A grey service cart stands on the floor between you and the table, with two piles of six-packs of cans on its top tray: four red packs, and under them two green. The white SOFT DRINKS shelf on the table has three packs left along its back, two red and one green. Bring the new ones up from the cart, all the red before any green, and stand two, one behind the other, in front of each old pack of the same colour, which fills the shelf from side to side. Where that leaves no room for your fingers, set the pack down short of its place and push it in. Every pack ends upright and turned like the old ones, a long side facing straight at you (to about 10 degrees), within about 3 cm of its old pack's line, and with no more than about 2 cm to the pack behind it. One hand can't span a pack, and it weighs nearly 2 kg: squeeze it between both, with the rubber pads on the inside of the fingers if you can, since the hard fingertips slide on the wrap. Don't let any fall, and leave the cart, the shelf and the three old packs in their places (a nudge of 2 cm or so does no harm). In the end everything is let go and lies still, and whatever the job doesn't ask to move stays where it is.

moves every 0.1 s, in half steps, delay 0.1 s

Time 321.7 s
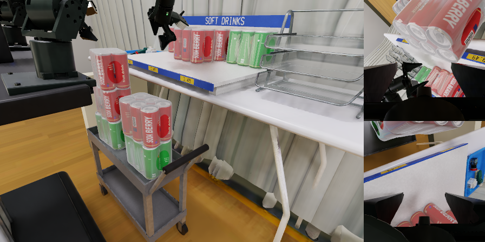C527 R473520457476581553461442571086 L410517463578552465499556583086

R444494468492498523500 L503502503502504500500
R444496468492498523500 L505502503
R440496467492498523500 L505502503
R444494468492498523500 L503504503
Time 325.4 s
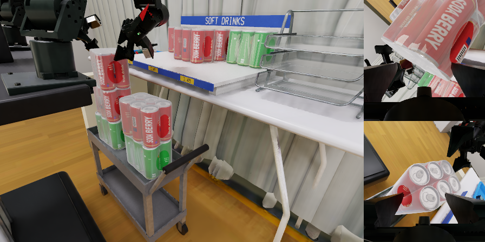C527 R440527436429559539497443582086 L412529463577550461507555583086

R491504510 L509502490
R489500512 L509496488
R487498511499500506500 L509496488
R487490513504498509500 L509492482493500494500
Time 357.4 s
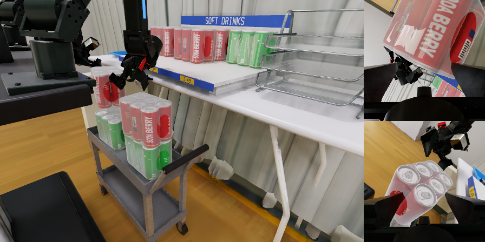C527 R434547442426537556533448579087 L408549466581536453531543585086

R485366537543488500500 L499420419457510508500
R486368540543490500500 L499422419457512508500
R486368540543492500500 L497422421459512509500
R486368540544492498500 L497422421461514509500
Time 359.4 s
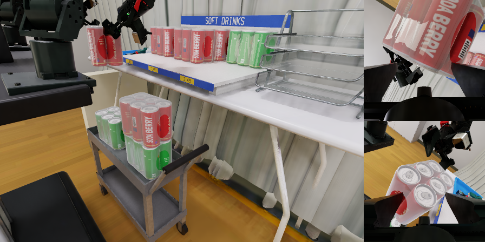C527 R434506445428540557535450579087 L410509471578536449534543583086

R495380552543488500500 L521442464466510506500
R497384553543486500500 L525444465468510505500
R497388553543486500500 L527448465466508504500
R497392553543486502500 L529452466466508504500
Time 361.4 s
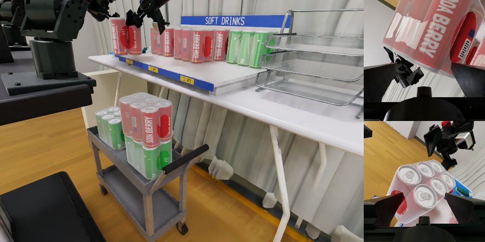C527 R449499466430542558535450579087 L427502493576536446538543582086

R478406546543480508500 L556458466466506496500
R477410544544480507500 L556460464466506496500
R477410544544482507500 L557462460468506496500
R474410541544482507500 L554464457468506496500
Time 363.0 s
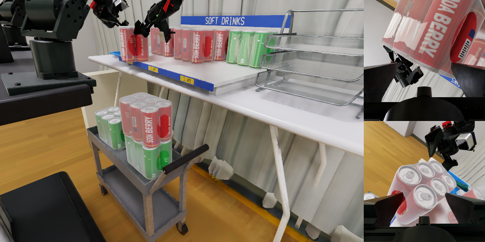C527 R454507473431542559538451578087 L433510501574536443540544580086

R492446531530494497500 L517484463478506505500
R494452532528494496500 L515488464480508505500
R496456532528496496500 L512490466482508506500
R497462530526498494500 L510494469484508508500
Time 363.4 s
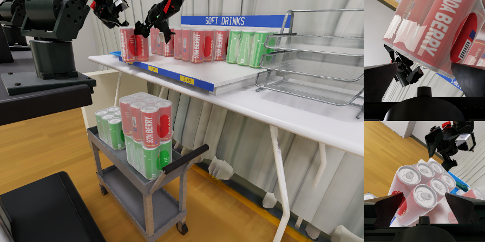C527 R455508474431540560538451578087 L433510501574535442540545580086

R499466531524498494500 L507500471484508508500
R501472529523500491500 L505502472486508509500
R499470529523500491500 L505502470487506509500
R499470529521500491500 L505502470487506509500
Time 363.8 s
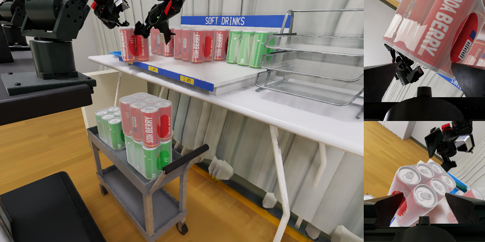C527 R455507474430539560539451578087 L434510502574535442541546579086

R499470529521498491500 L505504470487508509500
R499470529521498491500 L505502470489508510500
R499470529521500491500 L505502470487508509500
R499470529521500489500 L506504468487508509500
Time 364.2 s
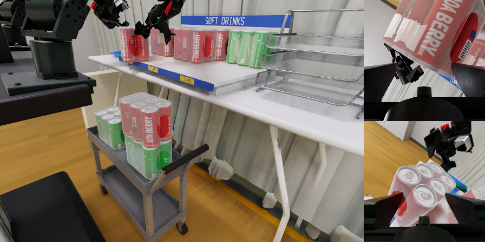C527 R455508474430538560540451578087 L434510502574535442540546579086

R499470529521500489500 L506502468487508511500
R499470529521500489500 L506502468487508509500
R492466531523494481500 L501504471487506511500
R486462534527488474500 L498504473489502512500
R481458537532482462500 L496506474488498514500
R474456539533480457500 L495506476488496514500
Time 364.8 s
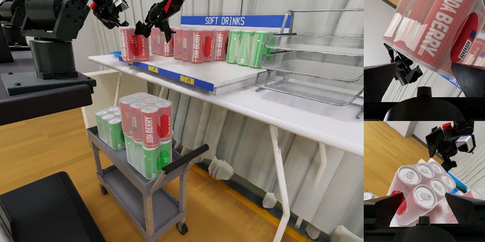C527 R455507475431542559533447578087 L433510502576534444538546580086

R468458539536478455500 L493506478488494514500
R461456540537476458500 L495504478487492513500
R458458539537474460500 L495504478487492513500
R455458541536474461500 L496502481487492513500
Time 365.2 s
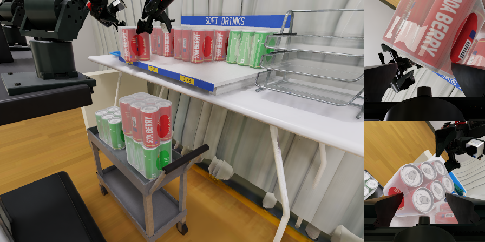C527 R454506477437554556513437576087 L432510503579535450532545583086

R461458544538476462500 L500500482486490509500
R466458547541476465500 L502496482484490506500
R463456549545472466500 L506494483485488503500
R459456552547468466500 L506490483485486501500
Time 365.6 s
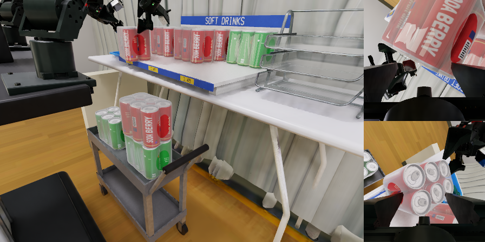C527 R452505479447566554487431571087 L430510504583536458523546586086

R456456553549466469500 L508488483484484500500
R452454554550466471500 L512486484484484498500
R446454553550464473500 L514482483483486494500
R444454554552462473500 L515480481483488492500
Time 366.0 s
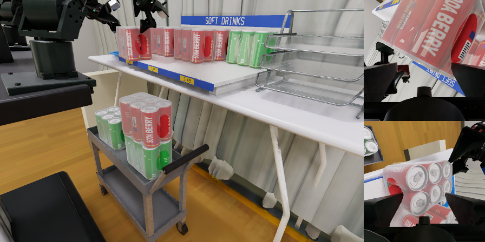C527 R452505482455570555463429560087 L429510505587537469512546588086

R458464545542472479500 L509488488489490495500
R470474538532480485500 L505494497492494500500
R482490522519490490500 L502502500495496505500
R494506509506496491500 L497510505498496508500
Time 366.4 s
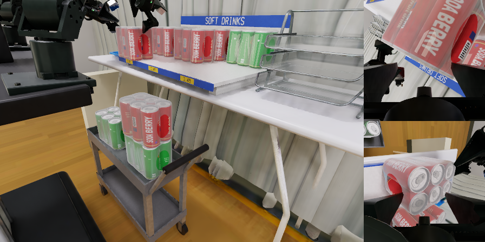C527 R452506484460571558449431550087 L428510506589537475505547588086

R501510502502498492500 L493512513500496508500
R508514494498500493500 L488512516502496509500
R517514481499496494500 L481506510504494509500
R523510473499494494500 L476500505506490510500
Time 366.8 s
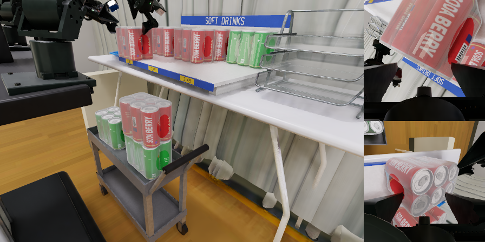C527 R451509483463573557445433550086 L427511507589540477501548588086

R534506461503488495500 L469500492507484512500
R543506451507484498500 L466502486511480515500
R534506461506486499500 L473504491509482513500
R528506460509486498500 L479512495512482511500
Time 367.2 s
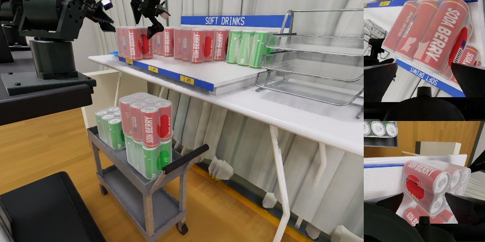C527 R458513475461575554441435548086 L421511503588546487491544590086

R529506449511486497500 L479522493515480514500
R530506444511484497500 L477524492517480514500
R524498469511490498500 L487512501512486509500
R523500466511490498500 L496508499512486509500
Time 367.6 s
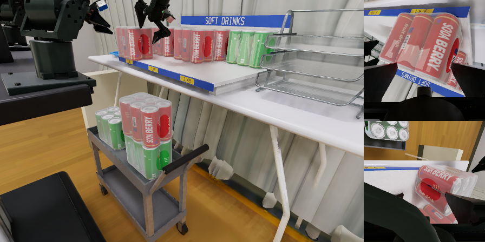C527 R464516464458574553438434543086 L416514500585553499479535591086

R522504452513488497500 L498508489514482512500
R523508440513488497500 L497508485515480514500
R522502462511492497500 L499502496510484511500
R517502463513492497500 L503504497510482509500
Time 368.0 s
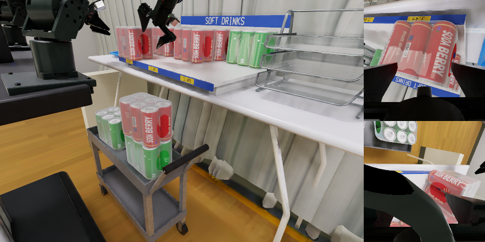C527 R469519454457573554435434538086 L416516496581558510469527591086

R518506451515490497500 L507510489512478509500
R520510441515488497500 L512510486514476510500
R519504463511492497500 L508502500511482507500
R513504462513492497500 L510508502514480501500
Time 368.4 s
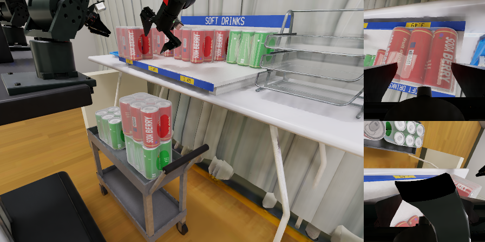C527 R473523444456571555433433533086 L417518491575562521459519589086

R514508450515492496500 L514520493516478500500
R519512439515492496500 L519522490519476496500
R515504463514494495500 L515506506517480496500
R509504463515492496500 L517506508518478494500
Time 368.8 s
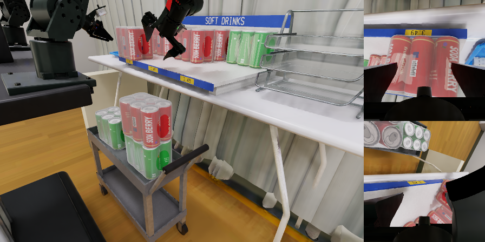C527 R476527433456569557431433528086 L419524487572561533451511586086

R510510451517492496500 L522514501518476494500
R515516440515494496500 L524518495520474493500
R512516441516496494500 L525508508521476491500
R509514445518494492500 L525500516519478490500
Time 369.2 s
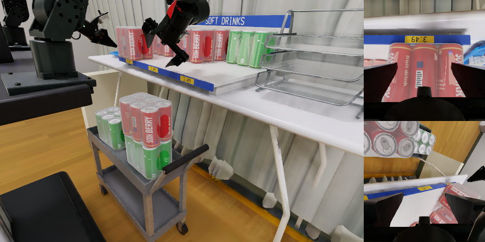C527 R479531422457567561429433523086 L422529484568558545442504582086

R506514448518496492500 L527490525512484493500
R504514451518496492500 L527486531506488493500
R503514453518496492500 L527486533503492495500
R503514453518498492500 L524492528503494497500
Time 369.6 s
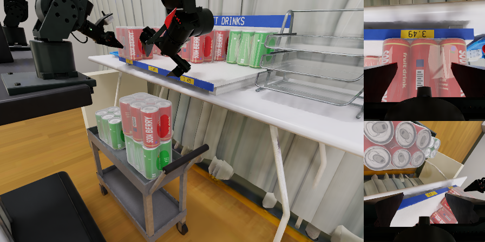C527 R480536411459564565426435518086 L427529487566553553438500578086

R501516455518498492500 L529484532506494493500
R498520456518498492500 L532474537507494489500
R498520458518500492500 L548470549507496489500
R497518462516502492500 L562466558509496488500
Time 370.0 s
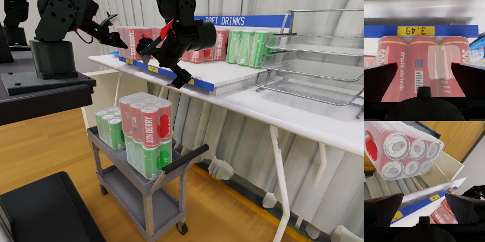C527 R480541402462561570424437514086 L431530490566553553437500578086

R499508479514500493500 L550464549509496488500
R498508481514500493500 L540466540509494488500
R495510478516500494500 L534472537509494490500
R494512476514502495500 L536472540509496490500
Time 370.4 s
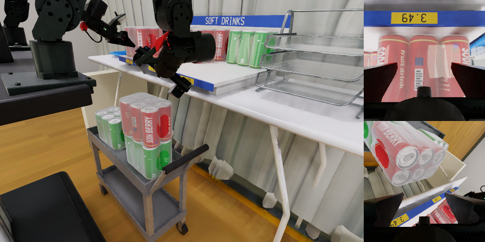C527 R480546396466559574421439512086 L438529496567553553437501578086

R497502489512500495500 L527472531508496492500
R496500491512500495500 L522472528508496492500
R496500491511500497500 L519472525508494492500
R494502490511502498500 L519472525509494490500
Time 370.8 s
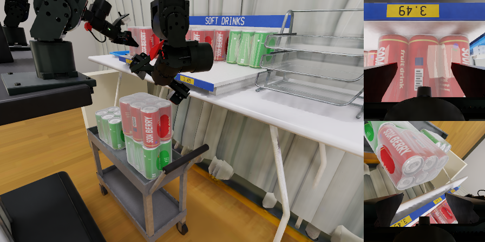C527 R480549391470557577420442511086 L441529499567553553437501578086

R494500492511502497500 L519474525509494490500
R494498492509502496500 L519472525509494490500
R496498493509500496500 L519472525508494492500
R496500493511500498500 L519472525508496492500
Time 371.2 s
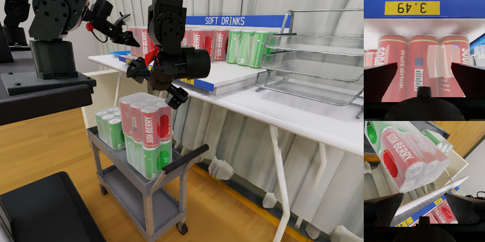C527 R479551389473555579418443511086 L442529500567552553437501578086

R495496497508500500500 L517472523508494492500
R496492501508500500500 L514472520509494490500
R497490503506500499500 L512474519509494490500
R495490503506500501500 L512472519509494490500
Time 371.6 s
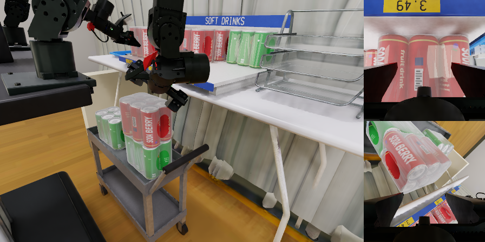C527 R479552387474554580418444511086 L443529500567553553437501578086

R495490503 L512472519508496492500
R497490503 L510474517508496492500
R497492503 L508478516506496491500
R498494501 L507478514506496493500
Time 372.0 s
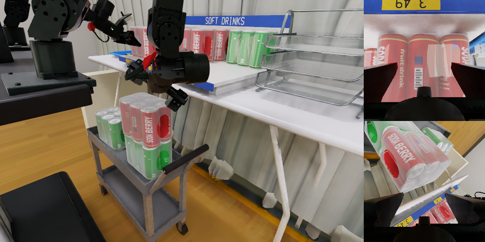C527 R479551388474553581418444510086 L443529501567552553437501578086

L507478514506496493500
L507480514506496493500
L507480514506496493500
L507480514506496493500
R500500500502498499500 L508484494495498495500
R500500498 L509488473484500496500
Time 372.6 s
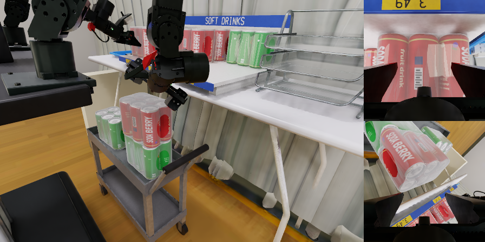C527 R479551388473552581418444509086 L444529501567552553437501578086

L508498449471504499500
R499500498504498499500 L503518427460508505500
R499500496 L495536412453510509500
R501498496505498497500 L488546406449510514500
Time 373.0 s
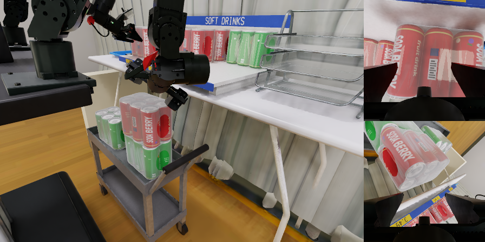C527 R479551388473551582417444507086 L447525493570556545439514578086

L488544406449510514500
R499500498505498497500 L488544406451510515500
R499500498505498497500 L487540408452510513500
R500500498505498497500 L487538408452510513500
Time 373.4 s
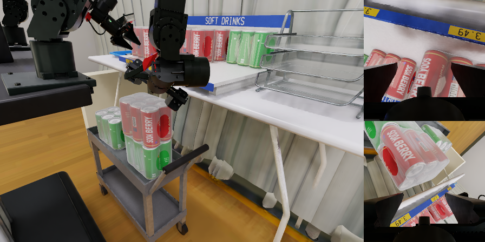C527 R479551387473549583416445505086 L447530478569568524442533575086

R500500498504498499500 L487538408452510513500
R499500498504498499500 L487538408451510515500
R499500498505498497500 L487538410451510515500
R498500500507498498500 L485538410453510515500
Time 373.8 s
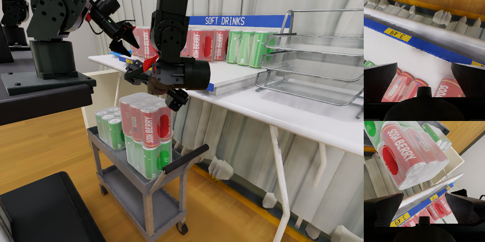C527 R479551387473548584416446503086 L449534464568573501445550567086

R500500500507498498500 L487536408453510515500
R500500498 L487536408453510515500
R500502498505500497500 L487534410451508515500
L487534410451508515500
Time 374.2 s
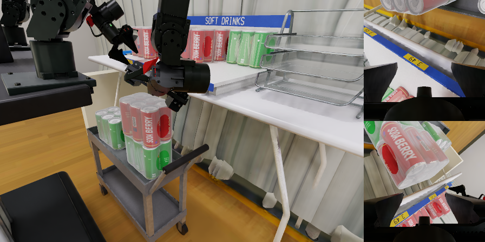C527 R479551387473545585415447501086 L450538449564573477446564555086

R500502500505498497500 L490532413454510513500
R500500500507498498500 L492528416455510514500
L487520443469506511500
R498500500 L487518452472506512500
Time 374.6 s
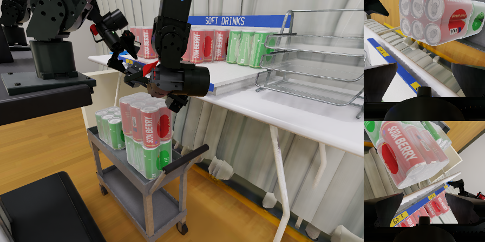C527 R479551387473543586414448499086 L452543435560567456446574540086

R498502500502500499500 L489522450470506511500
L488524450470506513500
L485516461479506511500
R500500500503500497500 L487514470481506510500
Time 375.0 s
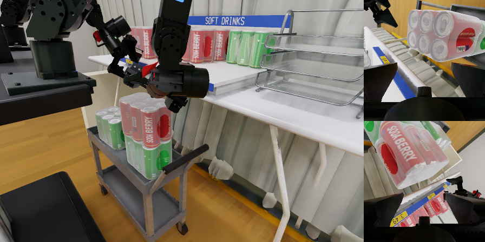C527 R479551387473543586414449499086 L453545428557561445446578531086

L486516472481506510500
R500502500 L483516469483506512500
L482514471485504513500
R500502500502500500500 L484514473485504511500
